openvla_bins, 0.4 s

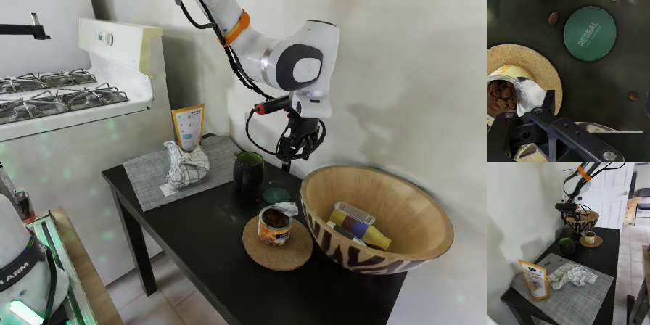R 144 8 675, -5 85 53, 70 -35 62, 89. Camera 503, 4 -85 -53

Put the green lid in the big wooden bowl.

122 154 153 128 128 128 255
